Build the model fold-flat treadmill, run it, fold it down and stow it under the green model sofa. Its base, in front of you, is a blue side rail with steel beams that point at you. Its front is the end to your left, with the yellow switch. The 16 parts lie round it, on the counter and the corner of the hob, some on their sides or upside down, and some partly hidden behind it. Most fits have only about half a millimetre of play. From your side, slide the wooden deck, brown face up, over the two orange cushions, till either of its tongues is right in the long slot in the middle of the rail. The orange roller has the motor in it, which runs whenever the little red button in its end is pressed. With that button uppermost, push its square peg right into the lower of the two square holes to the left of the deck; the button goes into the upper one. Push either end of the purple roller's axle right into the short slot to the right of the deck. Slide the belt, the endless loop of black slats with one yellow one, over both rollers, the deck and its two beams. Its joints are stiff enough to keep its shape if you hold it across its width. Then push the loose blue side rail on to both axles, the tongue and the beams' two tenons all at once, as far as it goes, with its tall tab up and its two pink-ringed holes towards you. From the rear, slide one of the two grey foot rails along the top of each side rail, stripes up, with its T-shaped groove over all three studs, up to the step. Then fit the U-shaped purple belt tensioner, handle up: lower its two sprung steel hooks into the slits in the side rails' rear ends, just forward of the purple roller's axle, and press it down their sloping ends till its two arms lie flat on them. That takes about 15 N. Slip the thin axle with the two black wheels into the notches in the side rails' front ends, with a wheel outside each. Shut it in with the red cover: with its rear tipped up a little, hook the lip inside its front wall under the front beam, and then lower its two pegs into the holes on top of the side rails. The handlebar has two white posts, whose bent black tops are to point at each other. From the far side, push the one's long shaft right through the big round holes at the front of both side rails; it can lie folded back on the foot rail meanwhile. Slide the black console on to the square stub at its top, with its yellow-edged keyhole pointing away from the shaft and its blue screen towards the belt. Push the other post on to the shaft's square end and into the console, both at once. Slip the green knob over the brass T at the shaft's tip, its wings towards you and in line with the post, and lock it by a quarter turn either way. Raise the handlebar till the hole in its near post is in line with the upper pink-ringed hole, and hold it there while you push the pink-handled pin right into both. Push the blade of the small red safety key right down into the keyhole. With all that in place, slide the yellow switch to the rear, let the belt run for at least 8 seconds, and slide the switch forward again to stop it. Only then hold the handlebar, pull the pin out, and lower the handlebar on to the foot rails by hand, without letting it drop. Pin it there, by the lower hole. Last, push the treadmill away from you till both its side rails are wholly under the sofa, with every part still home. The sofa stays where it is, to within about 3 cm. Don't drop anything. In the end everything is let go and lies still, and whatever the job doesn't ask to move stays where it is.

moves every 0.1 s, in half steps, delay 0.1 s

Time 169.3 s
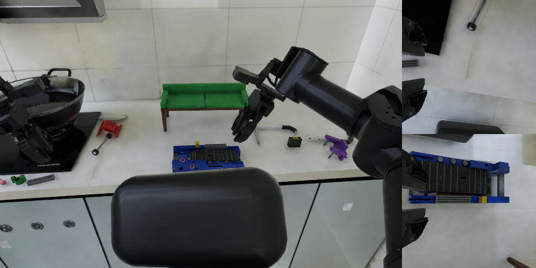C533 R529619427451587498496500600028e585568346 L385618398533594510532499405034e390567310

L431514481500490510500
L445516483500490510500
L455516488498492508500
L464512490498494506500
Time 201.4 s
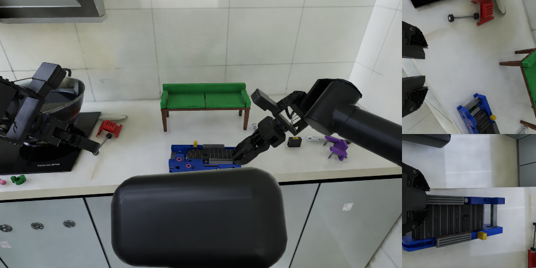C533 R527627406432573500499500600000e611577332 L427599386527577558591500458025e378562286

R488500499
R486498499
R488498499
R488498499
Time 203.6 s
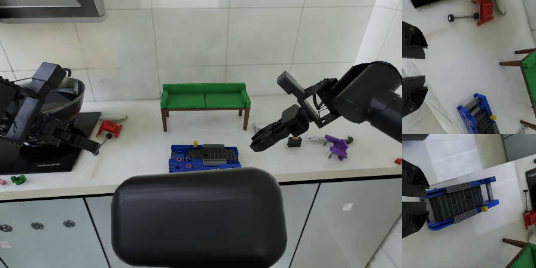C533 R544613408431570520533505594010e621572321 L427599386527577558591500458025e378562286

R572490505496532506505
R550494504498522502500
R550496504498522502505
R558496505498526504505e517514471
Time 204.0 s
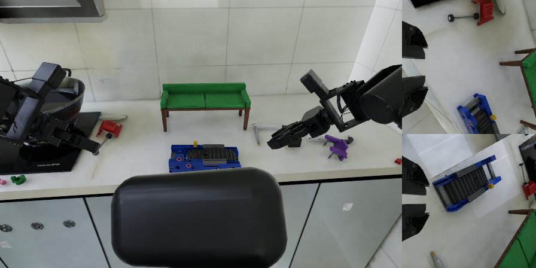C533 R556612409434568531550509586015e626573314 L427599386527577558591500458025e378562286

R562496507498524504500e517514473
R556498505496522506506
R566500507496526506500
R568502509498526504500
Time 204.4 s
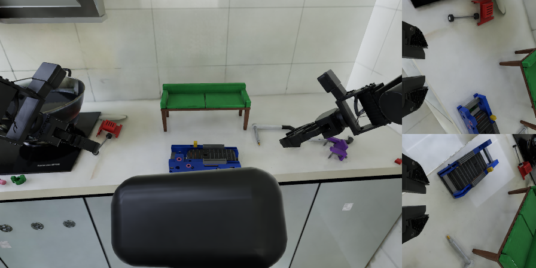C533 R569611410439567542565512575021e629574309 L427599386527577558591500458025e378562286

R564502509498524504505
R568504509496526504500
R568504509496526502500
R566504509498524504505
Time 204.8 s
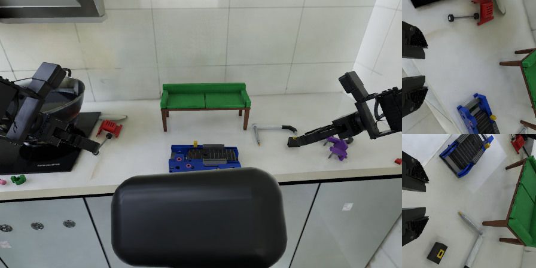C533 R582611412446567551577515563025e631574304 L427599386527577558591500458025e378562286

R572506509498526506505
R570508509496526504500
R566508511496526504500
R567508513496528504500
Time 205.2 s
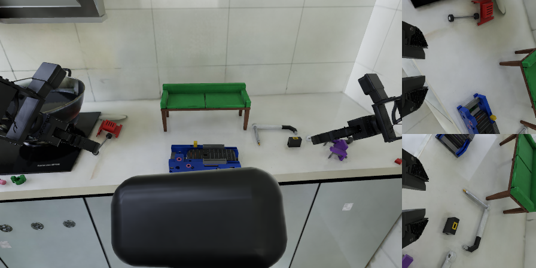C533 R594612414453566558586519548029e633574300 L427599386527577558591500458025e378562286

R564508509498524504500
R562508511498526504500
R569512515496532506500
R556510511496524504500
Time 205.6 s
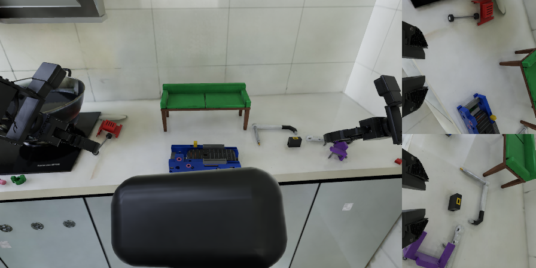C533 R607614417463566565593523530029e633575298 L427599386527577558591500458025e378562286

R558512511498526504500
R565516515496532506500
R550514510496522504500
R541516512496522504500
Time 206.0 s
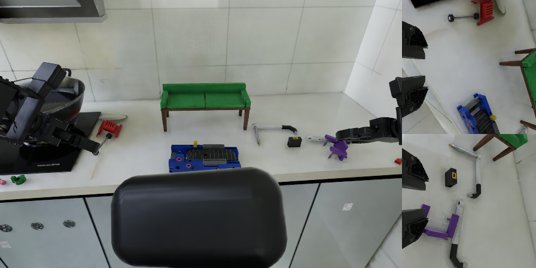C533 R618615419473567569596526512029e633575298 L427599386527577558591500458025e378562286

R541518518496530504500
R537518512498522502500
R527518511498520504500
R527518513496524504500
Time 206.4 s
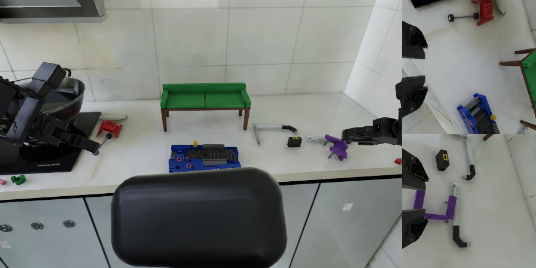C533 R624617422483567572596529496029e633576299 L427599386527577558591500458025e378562286

R529520511496522504500
R516514507498512502500
R514514507498506500500
R508514510
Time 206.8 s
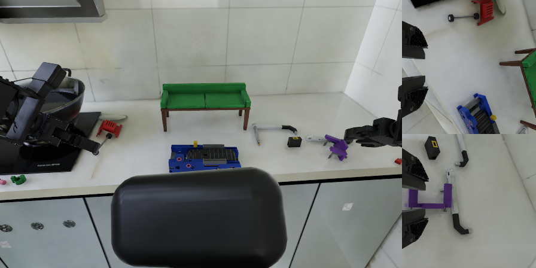C533 R627620424489568572594530486029e633576299 L427599386527577558591500458025e378562286

R508514510500504500500
R508514508
R508514506
R506514508498502500500
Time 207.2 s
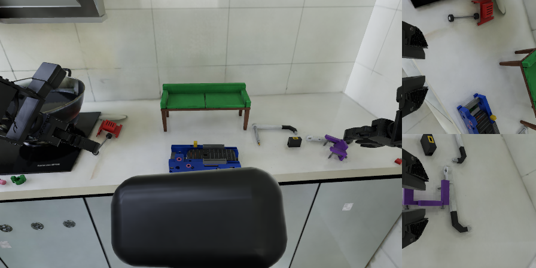C533 R628622426490568573594530485029e632577301 L427599386527577558591500458025e378562286

R508512508e495512512
R506508504
R504504500
hold
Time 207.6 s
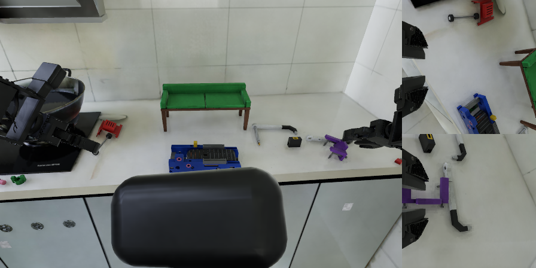C533 R629623427491568572594530484029e632578303 L427599386527577558591500458025e378562286

hold
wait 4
R501512516
R501524528
R495526526
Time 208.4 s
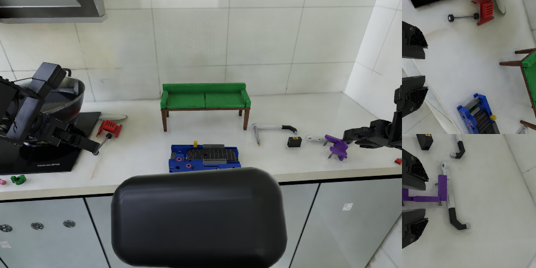C533 R629625430491568573594530483029e631579304 L427599386527577558591500458025e378562286

R499524518
R499518516
R497518516
R497516512
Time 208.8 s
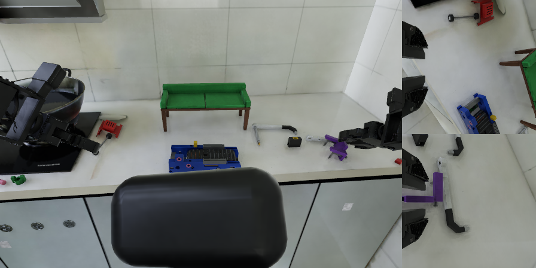C533 R629628434491568573594530483029e629580308 L427599386527577558591500458025e378562286

R498512508
R498510508
R498512510
R498512510
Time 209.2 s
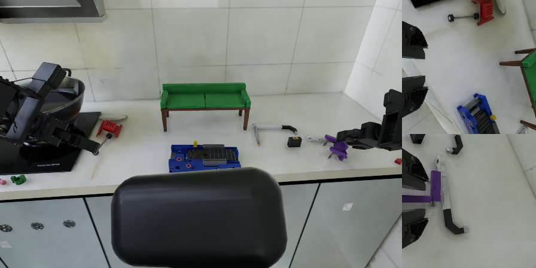C533 R629630435491568573594530483029e628581310 L427599386527577558591500458025e378562286

R498510508
R498508504500500502471
R498504500500500500471
R498504500500500500480
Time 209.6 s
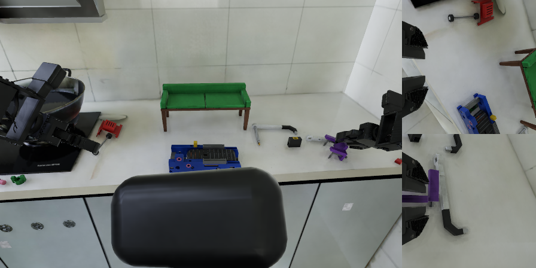C533 R629631437491568573594530483016e628581311 L427599386527577558591500458025e378562286

R498502500500500500491
R498502500500500500490
R496502498500500500490
R496504498
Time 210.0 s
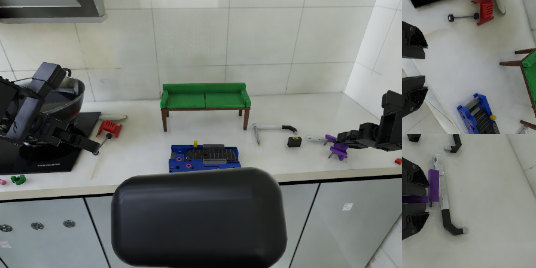C533 R629631437492568573594530483011e628581311 L427599386527577558591500458025e378562286

R496504500
R496504500
R498502500
R498502500
R498504500
R498504498
R498502498
R496504500
R496504500
R498502498
R498502498
R496504500
R496504500
R498504498
R498502498
R496504500
R496504500
R498502498
R498502498
R496504500
R496504500
R496502500
R498502498
R498504498
R494472500
R492442498
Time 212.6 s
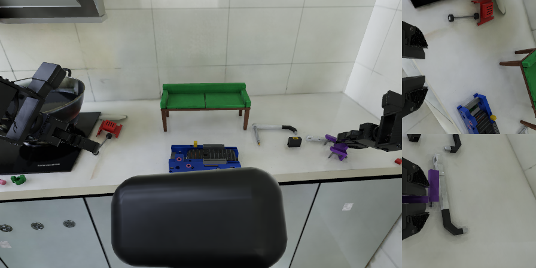C533 R629631436492569572594529482011e628580311 L427599386527577558591500458025e378562286

R456418498500496496490
R426416492500492490490
R410438492502488490490
R418456492502492492490
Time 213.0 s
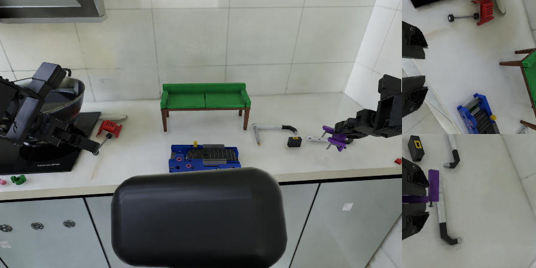C533 R620618435493570572595525484011e628578311 L427599386527577558591500458025e378562286

R426470488500494494490
R448478493500496496490
R448480493502496496490
R438480491502496496490
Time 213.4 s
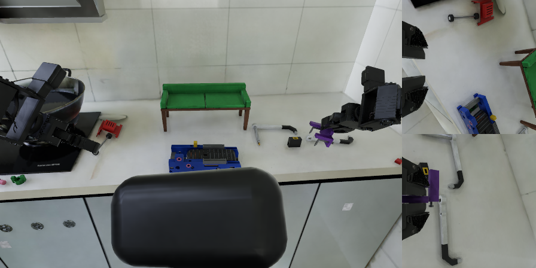C533 R608612432495570571597521487011e627578312 L427599386527577558591500458025e378562286

R422478488500494494490
R446486493500496496490e493510514
R442484493502494498490e491512514
R438486489500496496490
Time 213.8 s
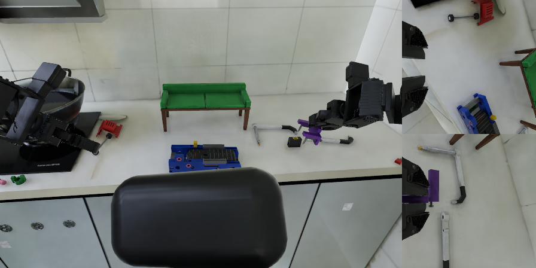C533 R597610430496570571598518488011e626578314 L427599386527577558591500458025e378562286

R418484488500494496490
R442488493
R446490491500496496490
R438488489
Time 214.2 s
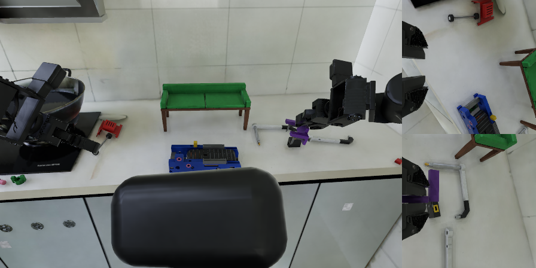C533 R586607428497571571598515490011e624580316 L427599386527577558591500458025e378562286

R416488488500494496490
R446492491502496496490
R444494491502496496490
R436496489500496496490
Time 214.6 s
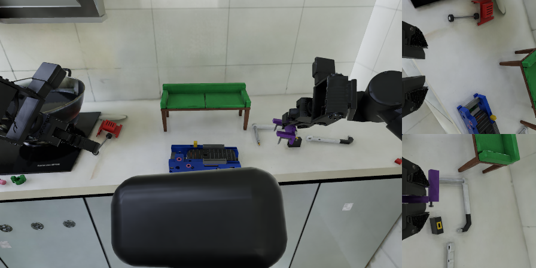C533 R574606427498570571599512491011e622580320 L427599386527577558591500458025e378562286

R417498486498494496490
R446496489
R446496489500496496490
R438498489500496494490
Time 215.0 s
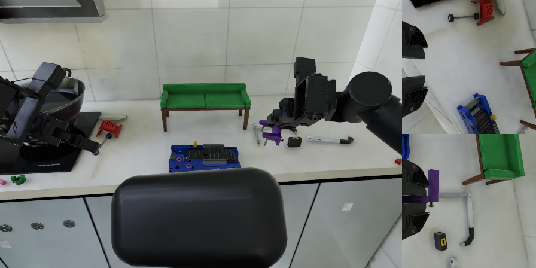C533 R562605425499571571599509492011e618581325 L427599386527577558591500458025e378562286

R417500486500492494490
R446502489500496496490
R448504489500496496490
R438510489500496494490
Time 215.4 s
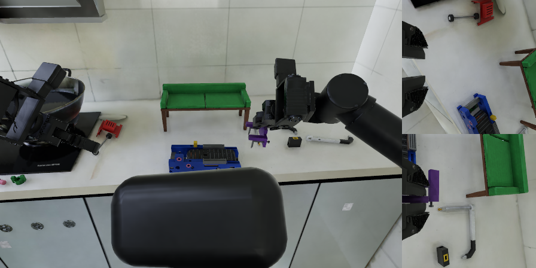C533 R550606423499571571600506495011e613581330 L427599386527577558591500458025e378562286

R425512486500492494490
R448508489500494496490e479484517
R464514494500498496490e490480510
R472518495500498494490
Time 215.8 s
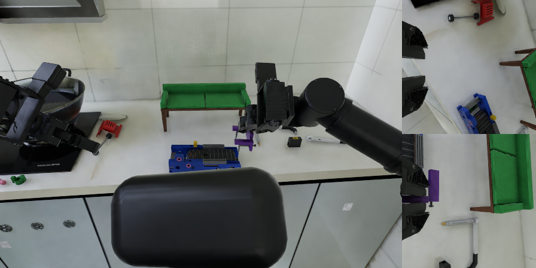C533 R539608421499571571600503498011e608581334 L427599386527577558591500458025e378562286

R470522493500496496490
R476516495
R480514495500498498490
R488516495e498480502
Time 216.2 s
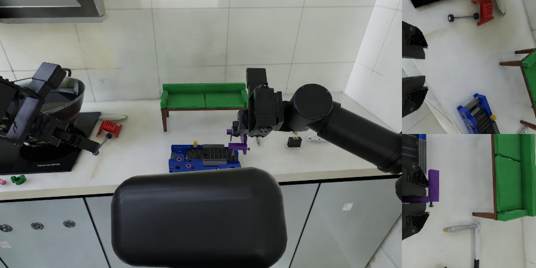C533 R535612420500571571600501499011e607580335 L427599386527577558591500458025e378562286

R494514498e504476498
R500510498
R496512498
R496512498
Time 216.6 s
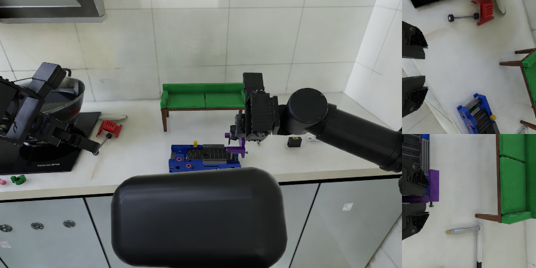C533 R534614420500571571600501499011e607578335 L427599386527577558591500458025e378562286

R496512498
R496506500e502486498
R496504500e502484500
R500498500
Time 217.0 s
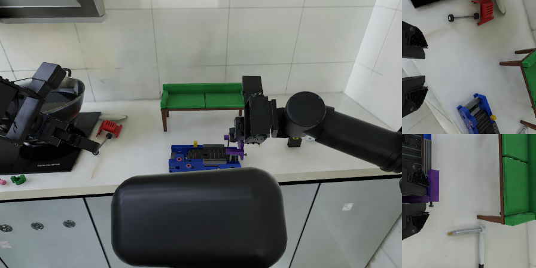C533 R534616420500571570600501499011e607578335 L427599386527577558591500458025e378562286

hold
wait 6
R500502500
R500504502
R500510502
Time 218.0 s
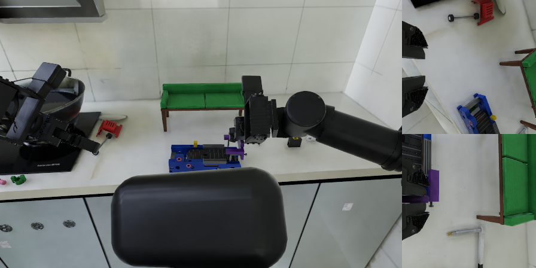C533 R534616420500571571600501500011e607577335 L427599386527577558591500458025e378562286

R502516500
R502518500e502492498
R500516500e502488498
R500510500
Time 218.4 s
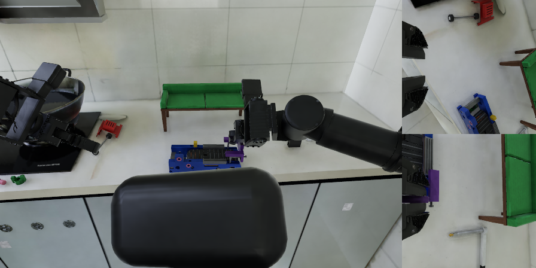C533 R534619420500571571600501500011e608577335 L427599386527577558591500458025e378562286

R500510500
R500512500
R502512500
R502508498
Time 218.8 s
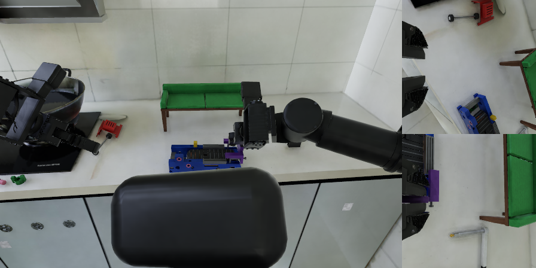C533 R534620420500571571600501500011e608577335 L427599386527577558591500458025e378562286

R500504500
Re498492500
Re498492500
hold
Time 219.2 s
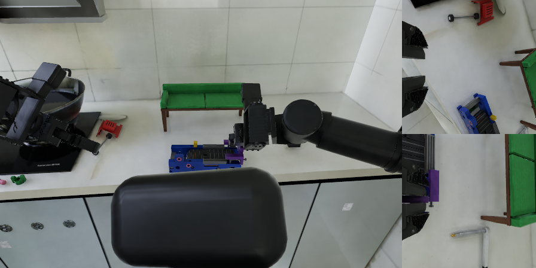C533 R534621420500571571600501500011e608576334 L427599386527577558591500458025e378562286

hold
hold
R502508498
R504514498
R506520498
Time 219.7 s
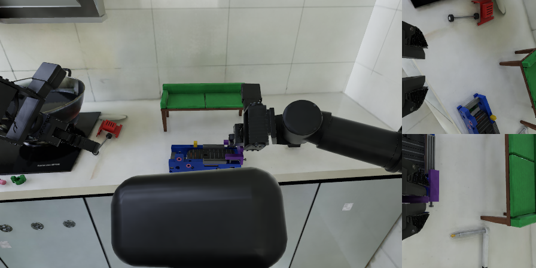C533 R534622420500571571600501500011e608576334 L427599386527577558591500458025e378562286

R506522498
R504518498
R504522496
R504526496
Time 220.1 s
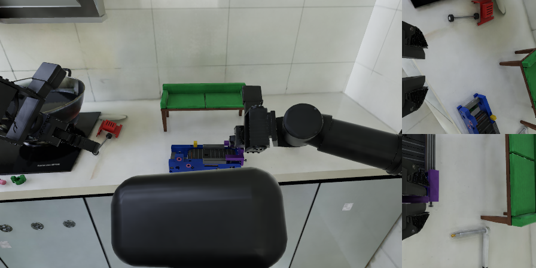C533 R534622420499570572600501500011e609577334 L427599386527577558591500458025e378562286

R504530494e500496500
R504532492e500496500
R505534488496500496490
R505538486494500496490
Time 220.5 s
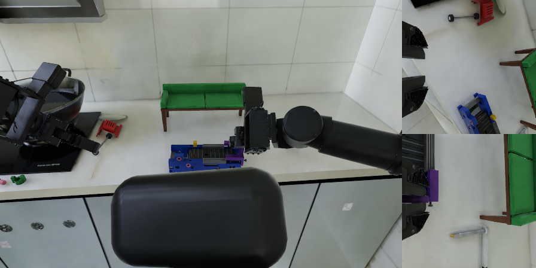C533 R534623421499568573600502499011e609576333 L427599386527577558591500458025e378562286

R505538486494500496490
R505536486494500496490
R505536486492500498490
R505536486492498498490
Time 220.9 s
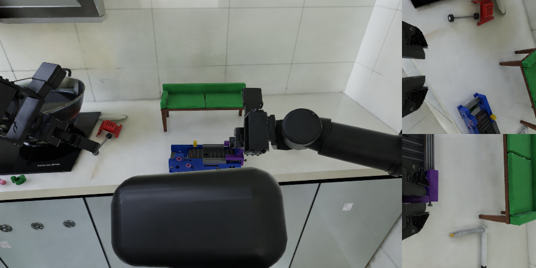C533 R534623421500568574600502499011e609576333 L427599386527577558591500458025e378562286

R503536486492498498490
R503532488492498496490
R501528488492500496490
R501528488492500498490
